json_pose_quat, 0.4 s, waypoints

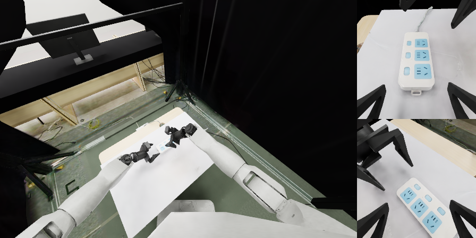R 529 142 125, 2 76 -65, 99 -8 -7, 89. L 479 234 67, 53 -69 -50, -79 -61 0, 89. Base. Camera 161 61 903, 57 0 -82, 0 -100 -1
{"right": {"position": [0.529, 0.142, 0.125], "rotation": [0.307, -0.678, -0.604, -0.285], "gripper": 0.089}, "left": {"position": [0.479, 0.234, 0.067], "rotation": [0.221, 0.775, -0.384, 0.450], "gripper": 0.089}, "base": [0.000, 0.000, 0.000]}

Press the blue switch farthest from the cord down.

{"right": {"position": [0.531, 0.126, 0.130], "rotation": [0.301, -0.687, -0.595, -0.288], "gripper": 0.090}, "left": {"position": [0.469, 0.249, 0.077], "rotation": [0.219, 0.779, -0.386, 0.444], "gripper": 0.090}, "base": [-0.001, 0.001, 0.000]}
